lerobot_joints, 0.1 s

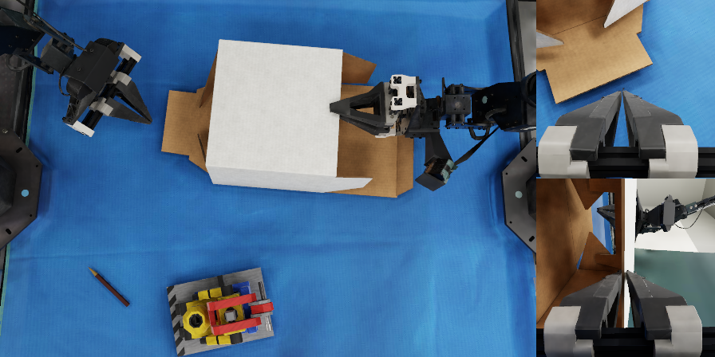R joints -34 15 62 -35 -75 -84, 117 -95 125, 0 100 -10, -2 10 100, 3. L joints 60 10 57 -74 52 151, 125 214 41, -36 -68 -64, -88 47 0, 0. Camera -129 24 789, 20 -2 -98, 1 -100 2
{"right_j1.pos": -33.8, "right_j2.pos": 15.3, "right_j3.pos": 62.5, "right_j4.pos": -35.2, "right_j5.pos": -74.6, "right_j6.pos": -84.2, "right_grip.pos": 4, "left_j1.pos": 60.2, "left_j2.pos": 10.2, "left_j3.pos": 57.0, "left_j4.pos": -73.8, "left_j5.pos": 52.5, "left_j6.pos": 150.7, "left_grip.pos": 0}

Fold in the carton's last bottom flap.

{"right_j1.pos": -34.4, "right_j2.pos": 15.8, "right_j3.pos": 62.1, "right_j4.pos": -35.4, "right_j5.pos": -73.9, "right_j6.pos": -84.5, "right_grip.pos": 0, "left_j1.pos": 59.2, "left_j2.pos": 16.1, "left_j3.pos": 55.7, "left_j4.pos": -77.5, "left_j5.pos": 51.0, "left_j6.pos": 156.3, "left_grip.pos": 0}
